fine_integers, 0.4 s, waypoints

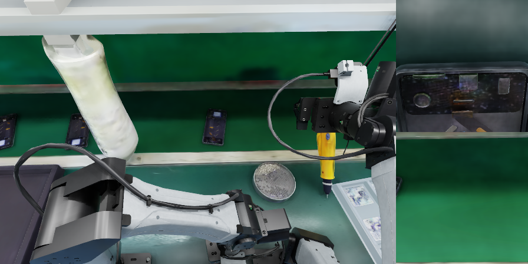R 271 -273 305, 83 1 -56, 0 -100 -1, 98. L 32 -58 44, 0 1 -100, -12 99 1, 0. Camera -84 13 677, 62 -2 -79, -3 -100 0
27052,-27258,30498,-27704,-16,-14652,9820,3220,-5842,4430,1893,-31349,-160,0

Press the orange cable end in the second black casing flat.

27054,-27261,30519,-27699,-10,-14662,9820,3278,-5293,3360,2021,-31339,-194,0
